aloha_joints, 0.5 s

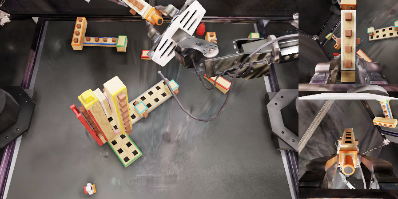R joints 4 3 15 -76 60 -117, 162 -4 294, 80 47 -37, -59 59 -55, 31. L joints 50 6 6 -50 60 -57, 264 62 255, -19 -75 -63, -60 60 -53, 31. Camera -254 2 729, 41 0 -91, 1 -100 0
[0.877, 0.096, 0.109, -0.878, 1.046, -0.995, 0.45, 0.064, 0.059, 0.257, -1.322, 1.039, -2.047, 0.45]

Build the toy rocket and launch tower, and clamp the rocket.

[0.866, 0.099, 0.102, -0.881, 1.056, -1.000, 0.00, 0.048, 0.069, 0.229, -1.281, 1.047, -2.094, 0.00]
